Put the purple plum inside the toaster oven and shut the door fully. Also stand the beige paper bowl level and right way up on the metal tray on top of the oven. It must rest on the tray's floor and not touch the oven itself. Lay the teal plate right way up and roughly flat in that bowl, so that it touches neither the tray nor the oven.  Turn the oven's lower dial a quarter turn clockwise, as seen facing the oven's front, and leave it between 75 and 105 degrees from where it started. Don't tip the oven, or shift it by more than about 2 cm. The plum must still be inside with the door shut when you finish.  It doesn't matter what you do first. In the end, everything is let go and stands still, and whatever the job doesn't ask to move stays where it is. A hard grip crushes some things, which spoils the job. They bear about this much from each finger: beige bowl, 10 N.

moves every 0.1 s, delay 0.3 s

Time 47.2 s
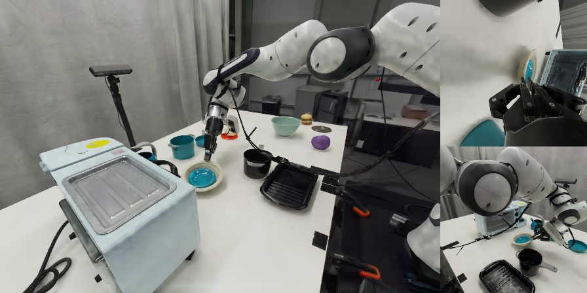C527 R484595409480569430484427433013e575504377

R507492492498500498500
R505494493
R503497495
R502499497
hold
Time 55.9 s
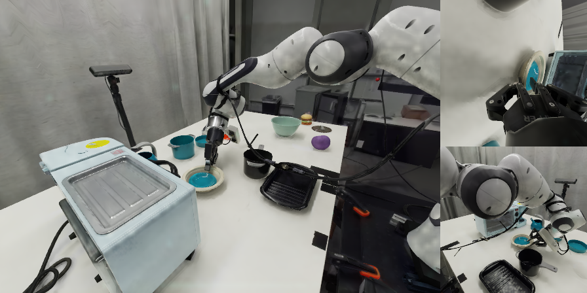C527 R485604403481567428483425436028e574506376

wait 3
R501503501500500499491
R501503502500500499491
R501503501500500499494
R501502501
hold
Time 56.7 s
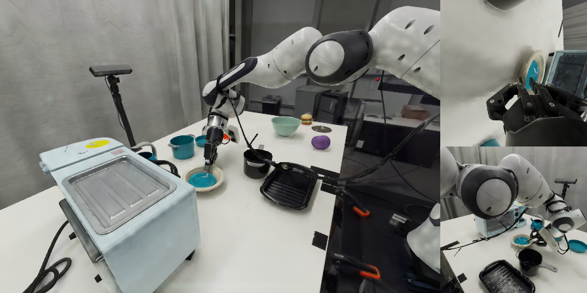C527 R485604404480567428483426435022e574506376

hold
R501500501500500499493
R501500500500499499493
R501501500500499499493
hold
R502501500
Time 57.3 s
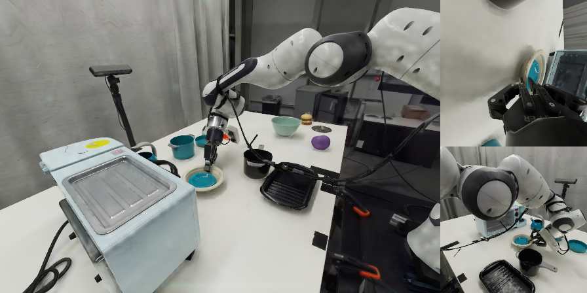C527 R484605404480567428483426435016e574507376

hold
hold
hold
hold
hold
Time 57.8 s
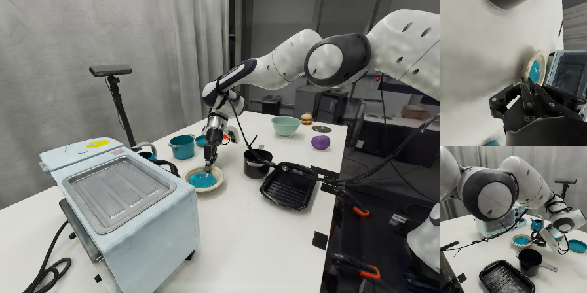C527 R485605404481567428483426435012e574507376

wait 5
R500498498
R499496497
R499494495
R499492494
R499490494
R499489493
R500487492
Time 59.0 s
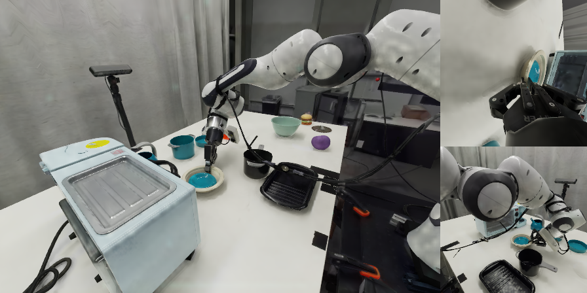C527 R484605403482567428483426435012e574507376

R501486491
R502485490
R503484490
R503487491
R504490491
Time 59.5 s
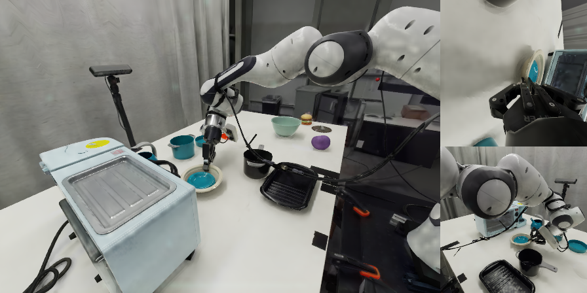C527 R483602403482568429483426435012e573506376

R504493492
R504495492
R504495493
R503495494
R503495494
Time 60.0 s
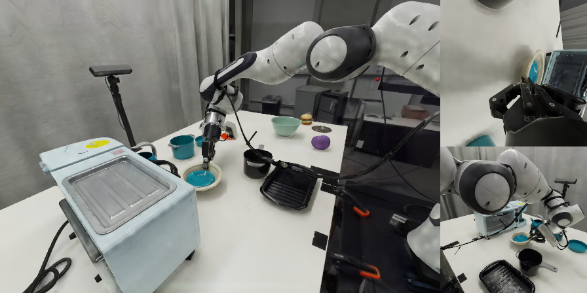C527 R483600402482568429483427434012e573503375

R502497495
R501500497
R500502499
R499502500
R498501501
